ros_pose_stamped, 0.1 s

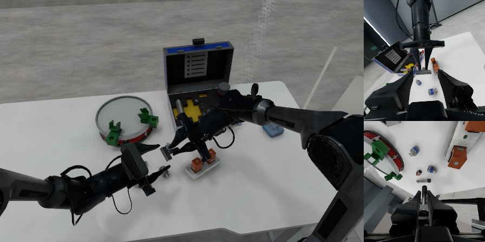R 293 -22 133, 0 67 -74, -82 -42 -38, 12. L 254 24 158, 54 -81 -24, -82 -43 -38, 56. Camera -107 13 723, 65 -8 -76, -10 -99 2
right_pose: {position: {x: 0.2933, y: -0.0220, z: 0.1326}, orientation: {x: -0.827, y: 0.434, z: 0.167, w: 0.316}}
right_gripper: {position: 0.0116}
left_pose: {position: {x: 0.2538, y: 0.0242, z: 0.1577}, orientation: {x: 0.605, y: -0.505, z: 0.590, w: 0.175}}
left_gripper: {position: 0.0561}

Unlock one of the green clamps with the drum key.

right_pose: {position: {x: 0.2933, y: -0.0220, z: 0.1324}, orientation: {x: -0.827, y: 0.434, z: 0.167, w: 0.316}}
right_gripper: {position: 0.0000}
left_pose: {position: {x: 0.2613, y: 0.0189, z: 0.1503}, orientation: {x: 0.613, y: -0.504, z: 0.585, w: 0.167}}
left_gripper: {position: 0.0557}
